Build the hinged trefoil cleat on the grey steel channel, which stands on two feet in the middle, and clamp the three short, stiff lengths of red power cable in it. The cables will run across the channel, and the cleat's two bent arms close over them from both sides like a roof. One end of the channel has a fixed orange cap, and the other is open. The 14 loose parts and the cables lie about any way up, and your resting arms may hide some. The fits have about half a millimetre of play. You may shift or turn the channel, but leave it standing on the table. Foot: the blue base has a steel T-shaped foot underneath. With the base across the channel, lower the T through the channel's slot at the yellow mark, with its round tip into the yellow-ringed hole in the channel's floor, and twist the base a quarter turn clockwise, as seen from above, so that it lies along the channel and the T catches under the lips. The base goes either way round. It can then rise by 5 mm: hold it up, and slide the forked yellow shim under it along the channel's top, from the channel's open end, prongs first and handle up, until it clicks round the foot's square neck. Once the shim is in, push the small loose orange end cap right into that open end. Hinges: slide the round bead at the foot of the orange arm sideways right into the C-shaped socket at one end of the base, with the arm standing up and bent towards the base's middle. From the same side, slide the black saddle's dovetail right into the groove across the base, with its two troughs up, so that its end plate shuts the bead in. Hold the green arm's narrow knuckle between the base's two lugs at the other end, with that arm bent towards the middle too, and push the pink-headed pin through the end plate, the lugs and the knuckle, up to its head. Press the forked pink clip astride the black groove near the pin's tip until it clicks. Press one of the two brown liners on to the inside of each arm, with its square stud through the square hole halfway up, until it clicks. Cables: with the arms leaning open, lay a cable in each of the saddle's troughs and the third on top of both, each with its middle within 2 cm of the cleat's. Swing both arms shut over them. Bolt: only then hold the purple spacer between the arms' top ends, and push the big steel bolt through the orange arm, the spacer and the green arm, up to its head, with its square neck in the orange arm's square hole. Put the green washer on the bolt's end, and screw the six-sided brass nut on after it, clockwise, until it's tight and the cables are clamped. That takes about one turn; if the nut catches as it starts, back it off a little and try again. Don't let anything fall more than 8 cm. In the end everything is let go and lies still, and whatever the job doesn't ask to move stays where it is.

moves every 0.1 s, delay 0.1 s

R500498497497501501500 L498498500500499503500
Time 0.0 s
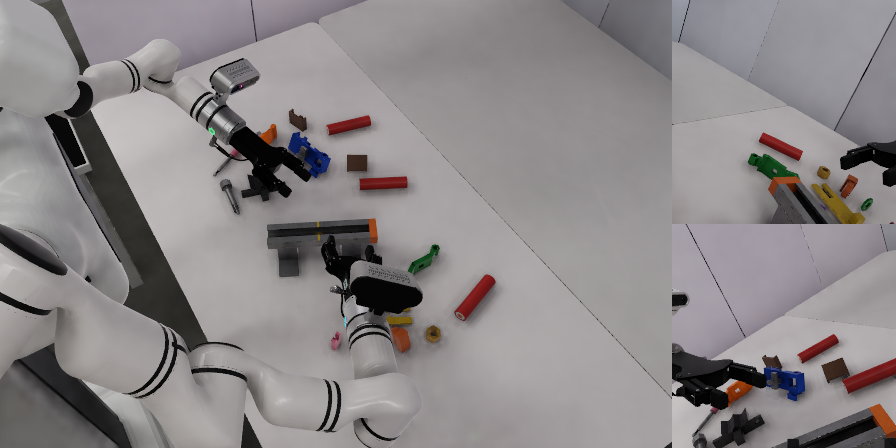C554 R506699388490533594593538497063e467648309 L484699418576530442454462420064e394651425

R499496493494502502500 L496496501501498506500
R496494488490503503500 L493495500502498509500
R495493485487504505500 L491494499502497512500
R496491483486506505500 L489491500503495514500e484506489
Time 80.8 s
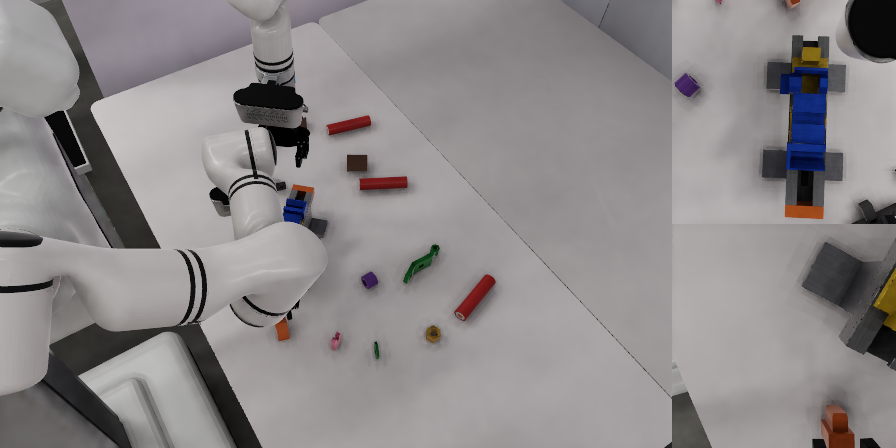C554 R477716362506597479596500526028e484628329 L478692424501600494401502515035e428600446

R510486485e514489486 L498487465494493499490
R507492489e510492491 L500492481497496499500
R512494483 L500497479497497499500
R515493475 L499500470495493499500
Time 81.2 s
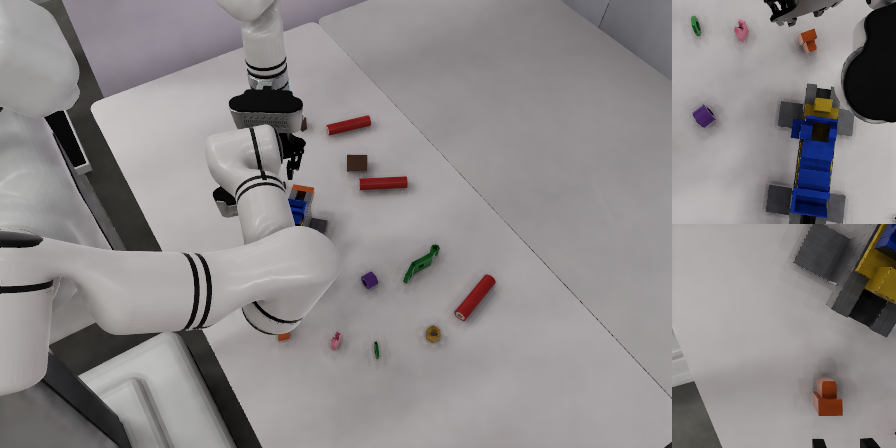C554 R480712358507598479596499527028e488625324 L477689414503599488400504506026e428600446

R519493468 L498501462493493499500
R512496479 L498501477496496500500
R512497478 L498505478496496500500
R515497473 L498509470495493500500e501516495
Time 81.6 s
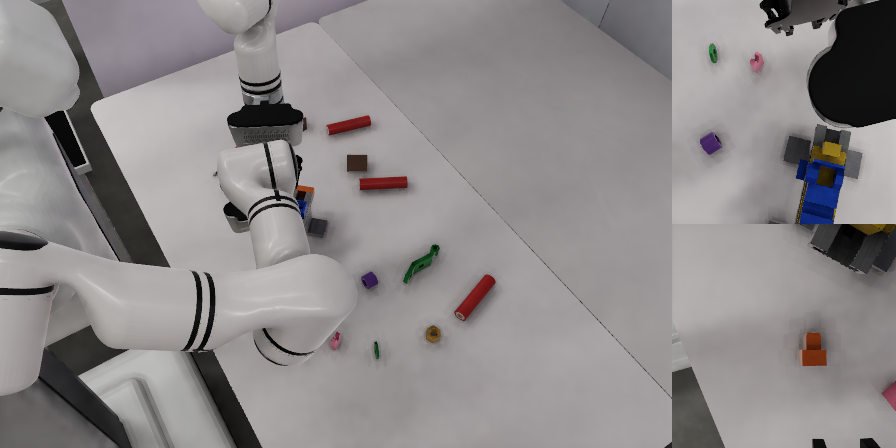C554 R485710349507597478596499526028e491624316 L477690403505598482400504498026e428602445

R519497466 L496511463494493500500e501520493
R512499478 L497508476496497500500
R512500478 L498511478496497500500
R515500474 L499516474495494500500
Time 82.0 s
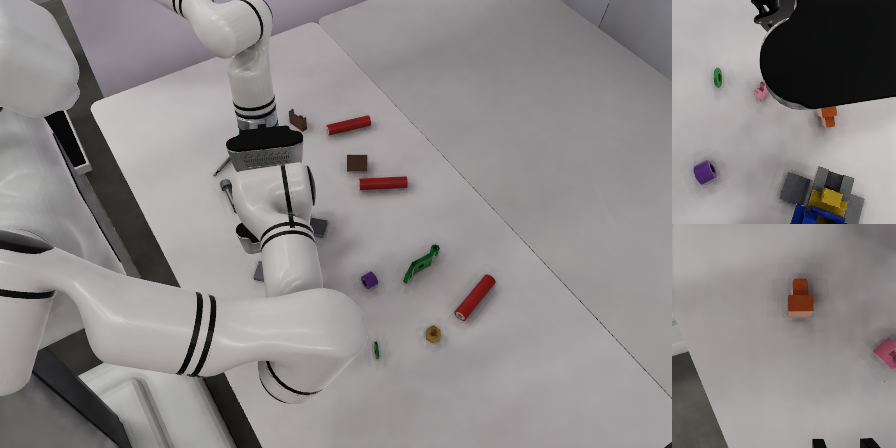C554 R491709339507598479596499527028e493622305 L476694391507597476401504487026e428608443

R518500466 L496520468495494501500
R511500477 L497513479497497501500
R512501476 L497515481497498500500
R515502472 L499523479496495500500
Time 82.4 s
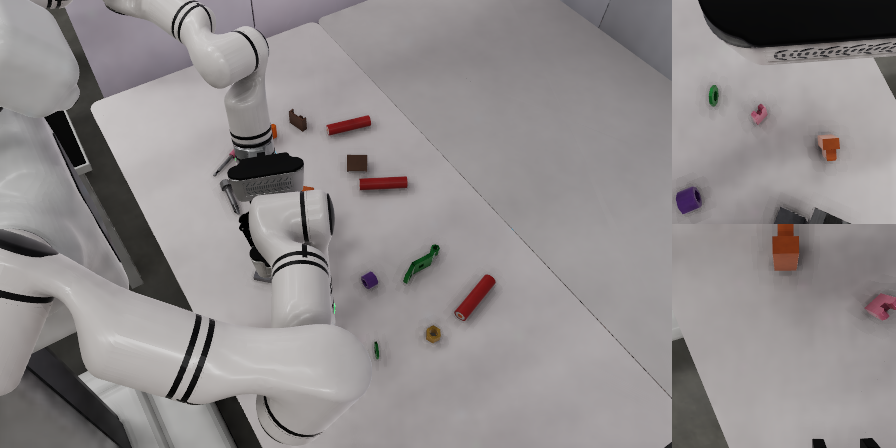C554 R497709330507598479596499527028e493619295 L475701382508595471402503481026e428614439

R518503465 L496527475495495501500
R517505467 L498525481496496501500
R516505470 L498521487498498501500
R513505473 L499517491499499501500
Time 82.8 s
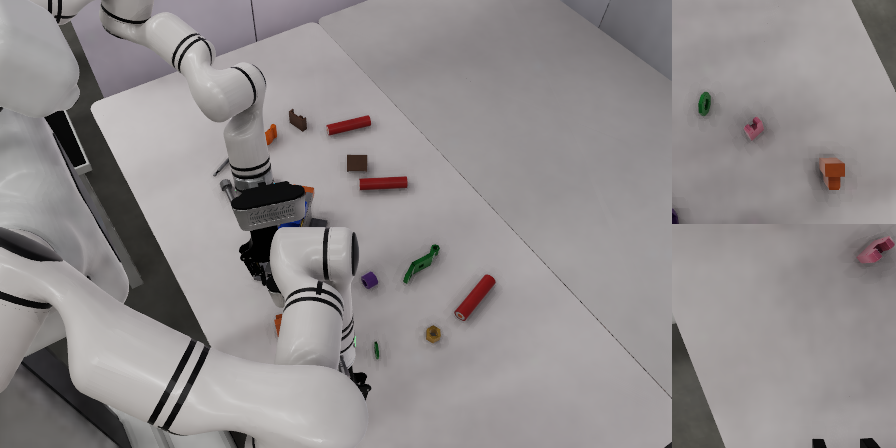C554 R503711319507597479596499527028e492616286 L474710375509594467403500475026e428620436

R510504479 L499514492498499500500
R505502487 L499508495
R504503490 L499502498
R505505490
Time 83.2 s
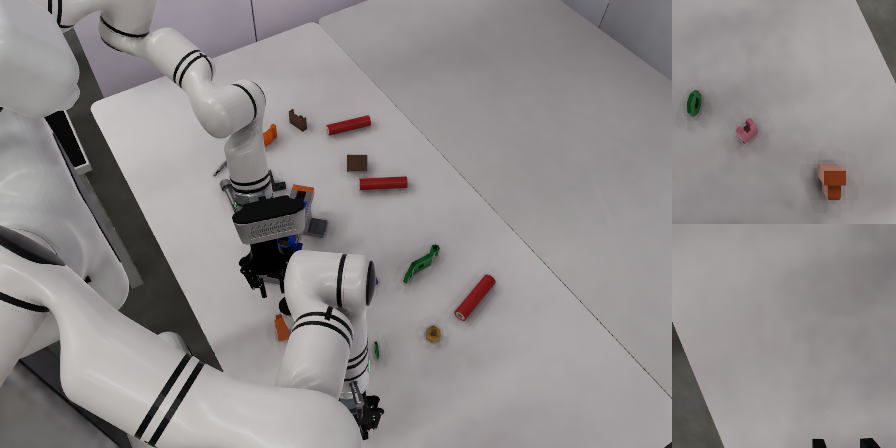C554 R507712312507597478596499526028e490615281 L474715373509594466403500474026e427623434

R505504488
R504503490
R503503491
R503504492
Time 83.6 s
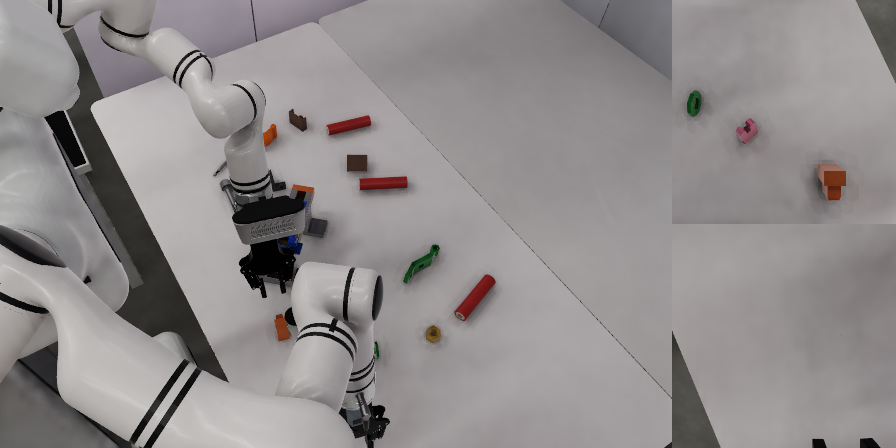C554 R508714309507597478597499526028e490615279 L474715373509594466403500474026e427623434

R503504491
R503503491
R501502493
R500501496
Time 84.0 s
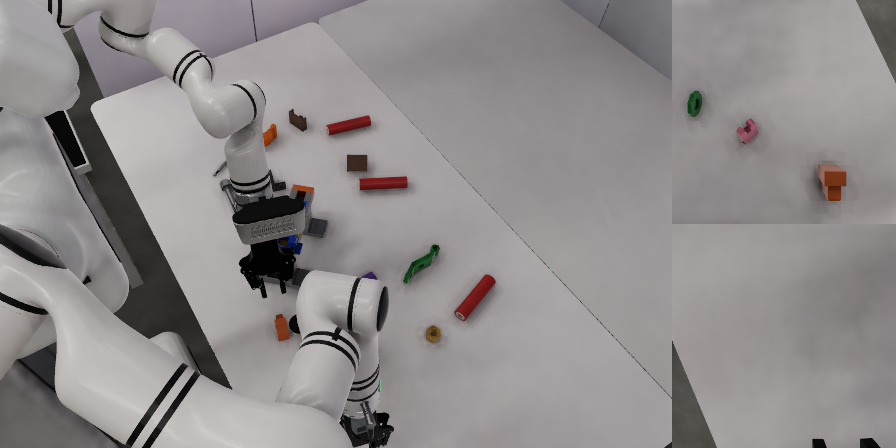C554 R510715307507597478597499526028e489615278 L474715373509593466403500474026e427623434

R499500497
R499500497
R499500497
R500500497
R500500498
hold
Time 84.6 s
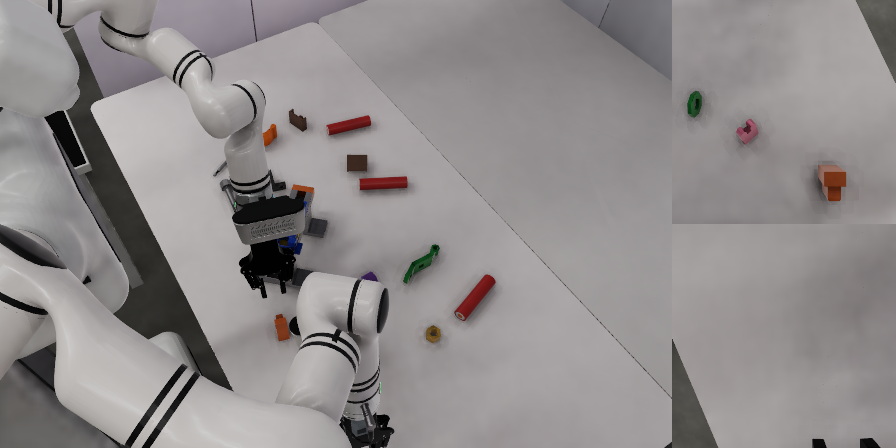C554 R510715307507597478597499526028e489615278 L474715373509593466403500474026e427623433

hold
L502507495
L503514489501499500500
L502519485
L501518485
L501514488
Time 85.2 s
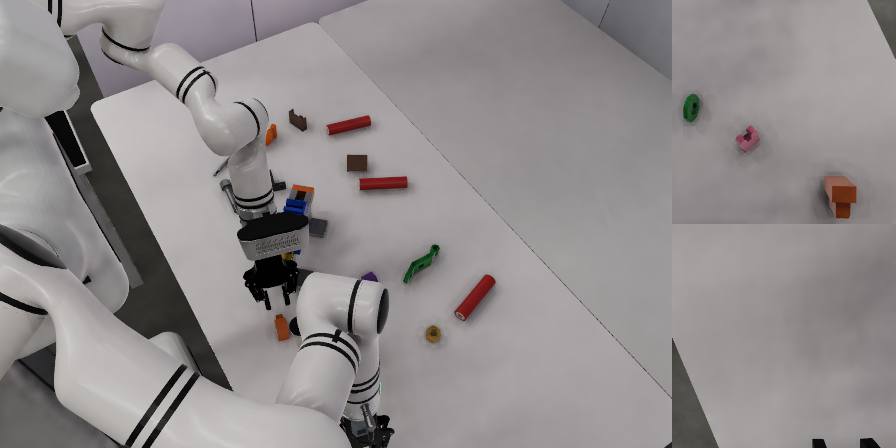C554 R510715307507597478597499526028e489615278 L476721368510594466404500473026e428626428

L500512491
L500511494
L500510496e504498491
L500508496e504497492
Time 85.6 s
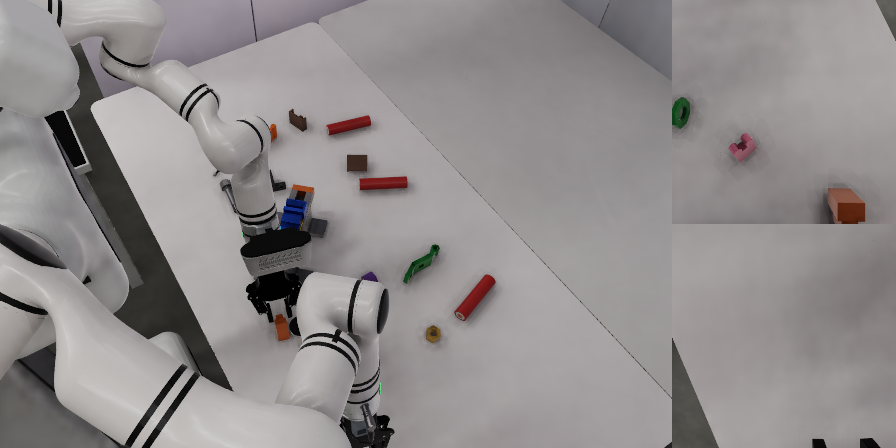C554 R510715307507597478597499526028e489615278 L476725366509594467404500473026e429627424

L501504497
L499505497500500500491
L499507497500500500491
L499506498500500501494
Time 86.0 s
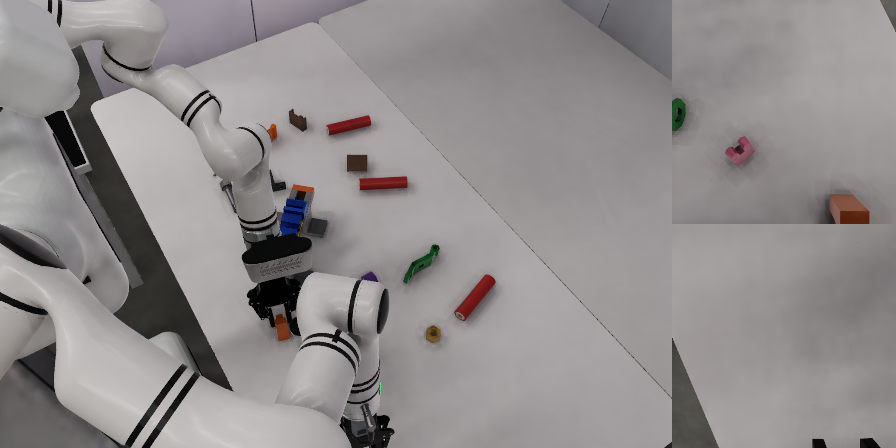C554 R510715307507597478597499526028e489615278 L476727365510594466404500473018e429627422

L499504499500500501493
L499503498500500500494
L499502499500500500485e504495498
L499502500501500500488e505494498
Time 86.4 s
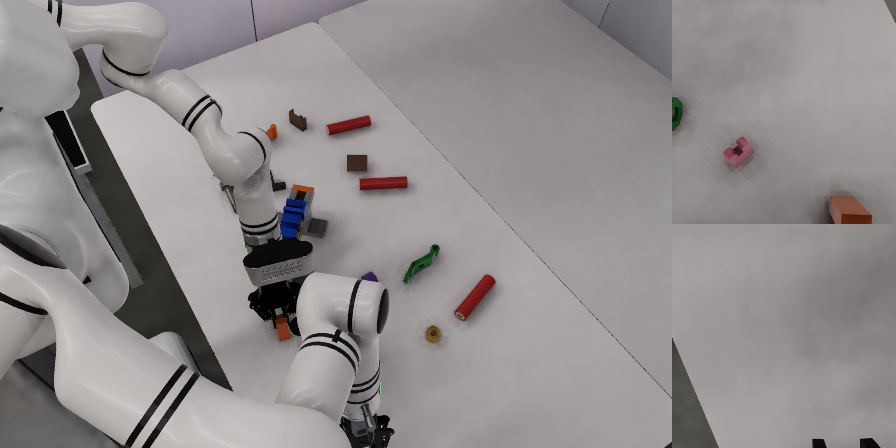C554 R510715307507597478597499526028e489615278 L476728364510593466404500473011e430627420

L500501501501500500490
L500501502500501500490
L499501502500501501490
L499501502
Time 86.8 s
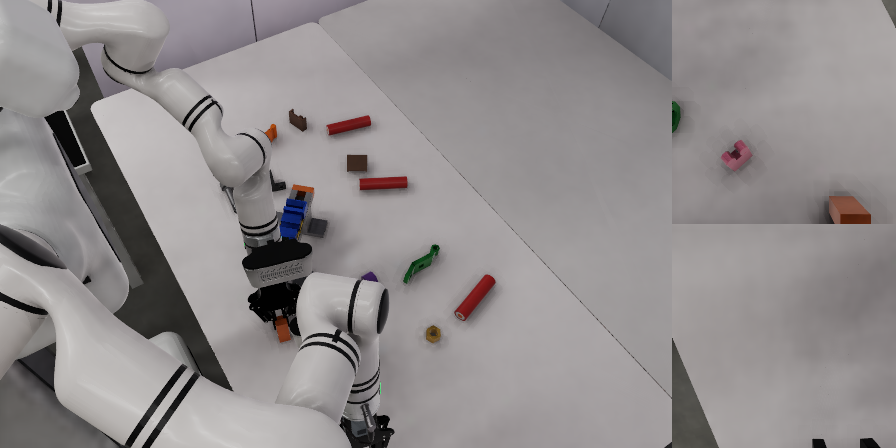C554 R510715307507597478597499526028e489615278 L477728364509594466404500473011e430626420

hold
hold
hold
R499497506503502500500 L499492500
R498494512505504499500 L500483501500500499490
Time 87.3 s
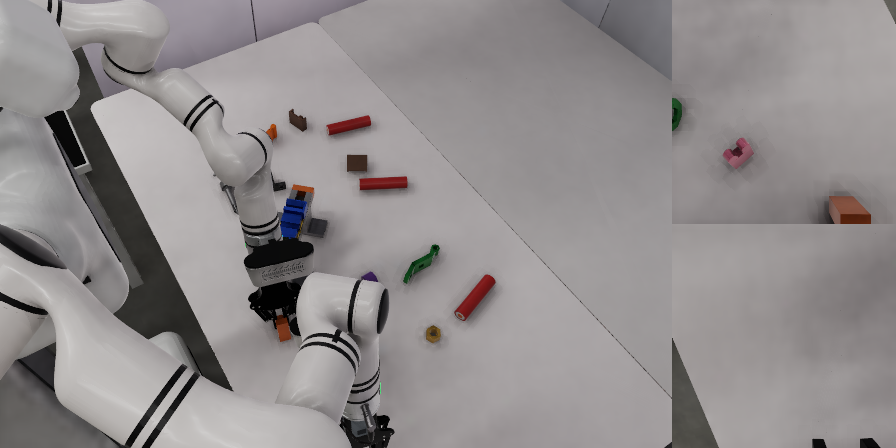C554 R509715307506597479597499525028e489615278 L476728364509594466404499473011e430626421

R498490520509506499500 L506473507500502495490
R496488526511507499500 L511468514500504492490
R498491516507505499500 L510477513500503494490
R497491517507504499523 L511480516500504492490
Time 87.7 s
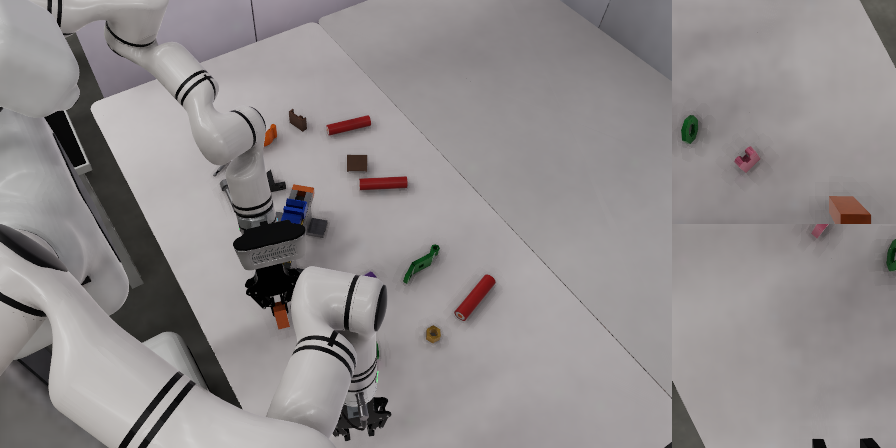C554 R508711315506599490599495516028e488613275 L478718367514593466403506477011e430620430

R497488523510507499523 L512475519499506489490
R497489524510506500514 L513475521499505489490
R497488522509507500500 L514476524500504488490
R496486526511508500500 L515474524500505486490
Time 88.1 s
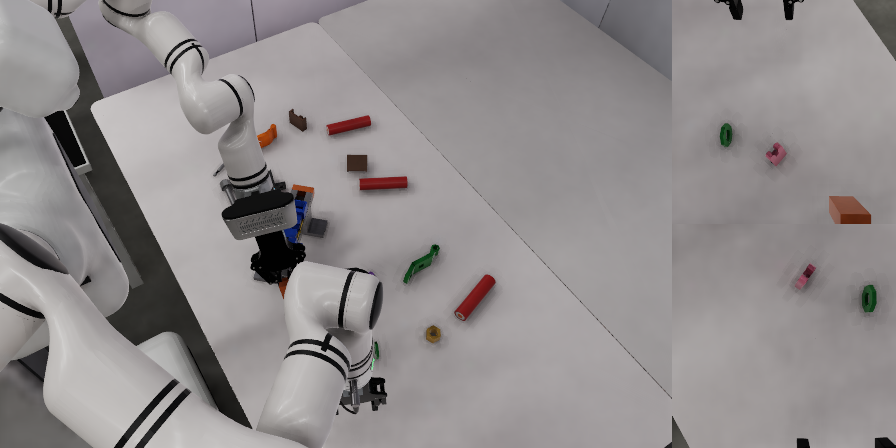C554 R507706325507600503600493504050e486613272 L482708374525590464403521485011e427615441

R496488523510506500500 L513479522500505488490
R496489522510507501500 L513479522501505488490
R496486527511508501500 L514476524501505487490
R496489522509506501500 L512480521501504489490
